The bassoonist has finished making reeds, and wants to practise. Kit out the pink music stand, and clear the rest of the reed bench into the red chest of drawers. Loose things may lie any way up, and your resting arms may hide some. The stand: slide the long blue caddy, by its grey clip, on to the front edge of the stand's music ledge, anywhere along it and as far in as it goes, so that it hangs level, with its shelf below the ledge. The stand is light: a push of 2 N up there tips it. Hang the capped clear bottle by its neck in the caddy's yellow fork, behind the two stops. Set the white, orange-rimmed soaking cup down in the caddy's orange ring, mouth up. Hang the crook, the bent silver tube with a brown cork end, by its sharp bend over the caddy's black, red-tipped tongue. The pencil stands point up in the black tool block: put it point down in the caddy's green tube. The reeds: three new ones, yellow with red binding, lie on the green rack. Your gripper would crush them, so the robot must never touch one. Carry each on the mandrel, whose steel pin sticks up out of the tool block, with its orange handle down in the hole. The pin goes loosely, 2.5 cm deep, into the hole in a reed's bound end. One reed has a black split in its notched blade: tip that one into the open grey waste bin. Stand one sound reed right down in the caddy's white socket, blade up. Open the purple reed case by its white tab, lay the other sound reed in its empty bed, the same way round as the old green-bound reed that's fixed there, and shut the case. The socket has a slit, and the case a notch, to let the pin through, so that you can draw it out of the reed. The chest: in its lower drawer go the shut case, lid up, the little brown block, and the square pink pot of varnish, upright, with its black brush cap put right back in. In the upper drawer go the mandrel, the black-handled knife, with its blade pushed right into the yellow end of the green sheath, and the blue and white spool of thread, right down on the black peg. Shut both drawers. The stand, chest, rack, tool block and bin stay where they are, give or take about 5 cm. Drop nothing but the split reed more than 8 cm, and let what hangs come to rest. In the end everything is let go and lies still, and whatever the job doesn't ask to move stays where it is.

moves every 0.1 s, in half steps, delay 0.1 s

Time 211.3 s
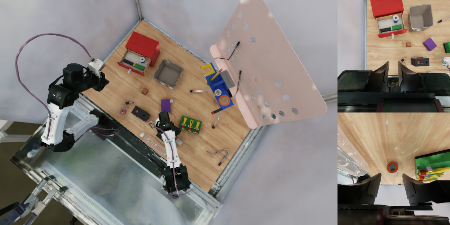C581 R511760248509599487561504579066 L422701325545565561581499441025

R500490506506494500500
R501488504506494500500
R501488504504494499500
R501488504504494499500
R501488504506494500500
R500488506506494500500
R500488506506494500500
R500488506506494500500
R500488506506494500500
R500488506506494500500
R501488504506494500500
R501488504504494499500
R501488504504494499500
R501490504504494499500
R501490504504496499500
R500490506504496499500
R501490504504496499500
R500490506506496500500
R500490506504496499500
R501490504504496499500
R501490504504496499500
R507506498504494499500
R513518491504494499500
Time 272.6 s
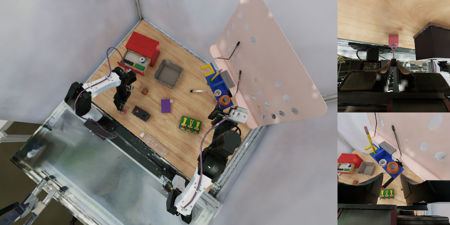C581 R561664283531525592595500468053 L427752294487588455596500472015

L499516498
L499518498
L499522498
L499520498
L497518495
L497516495
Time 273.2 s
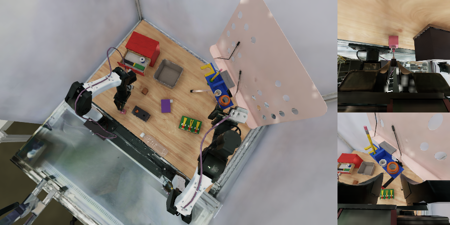C581 R561664283531525592595500468053 L427752294487588455596500472015

L495514494
L495514494
L495514494
L495514494
L495514494
L497512495
L501508498
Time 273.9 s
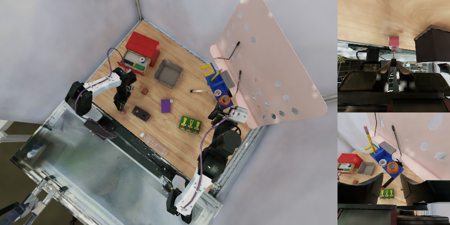C581 R561664283531525592595500468053 L427754293487588455596500472015

L502504501
hold
hold
hold
hold
hold
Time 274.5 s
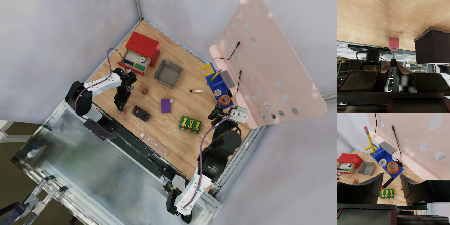C581 R561664283531525592595500468053 L427754294487588455596500472015

hold
hold
hold
L501506498
L501510498
L500514500
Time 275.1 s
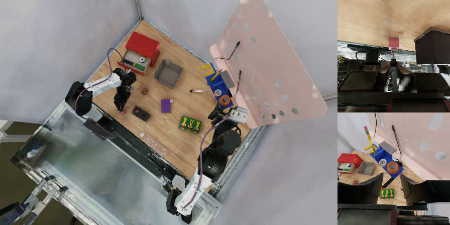C581 R561664283531525592595500468053 L427755293487588455596500473015

L502516501
L502518501
L502518501
L504518501
L503516503
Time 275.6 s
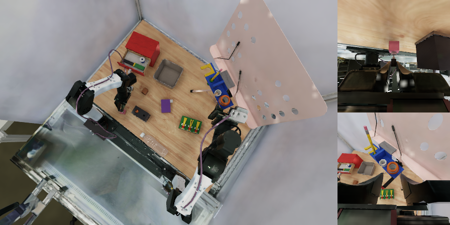C581 R561664283531525592595500468053 L426758293487588455596501473015

L503514503
L502514501
L502514501
L502514501
L502510501
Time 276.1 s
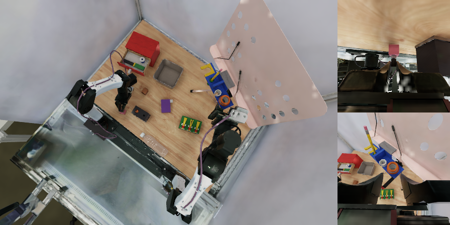C581 R561664283531525592595500468053 L427760293487588455596501473015

L502506501
L503504503
L503504503
L503504503
L503506503
L501506502
L500500500
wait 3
L500500500500500500532
L500500500500500500532
L500500500500500500529
hold
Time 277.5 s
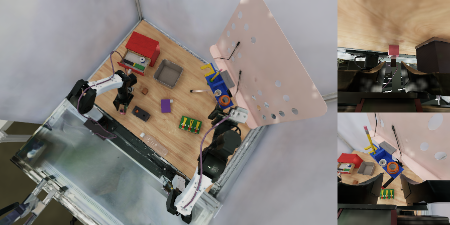C581 R561664283531525592595500468053 L427761293487588455596501473045

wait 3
L501482502
L502464507
L499434510
L497410518
L493410523506512493500
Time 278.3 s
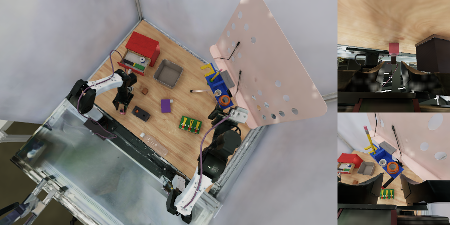C581 R561664283531525592595500468053 L427758294486588454597501474046

L487418521510524488500
L500432527513538485500
L518442537516546482500
L543448546519552478500
L559454547519556478500
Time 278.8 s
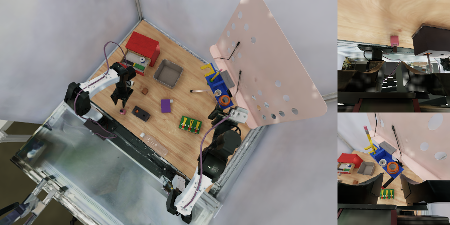C581 R561664283531525592595500468053 L430745301489593465592496460046

L569462541516558480492
L576468541516558482492
L552476528510544486494
L557476525513542485500
L564476523513542485500
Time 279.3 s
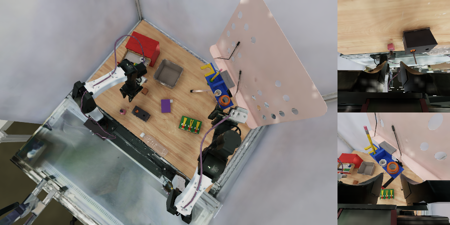C581 R561664283531525592595500468053 L442741308490596475578492438039

L561476520512538487500
L576478518513540483500
L577480516513540483500
L572482517513538485500
L582484512513540483500
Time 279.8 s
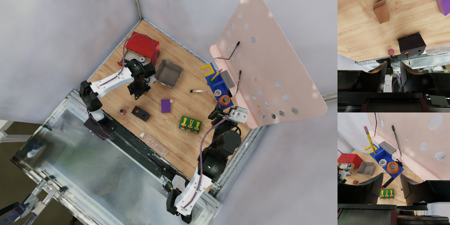C581 R561664283531525592595500468053 L456738311495599484562491422039

L585486508513542483500
L583486508513538483500
L591488504514540481500
L594490500514540481500
L596490501514540481500
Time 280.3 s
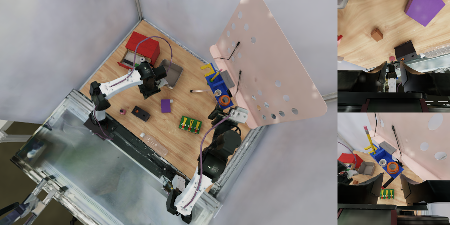C581 R561664283531525592595500468053 L469737312499600490546492412039

L599496496514538481500
L598502491514538481500
L601504490514538481500
L579500492511530482500
L581506493511528482500
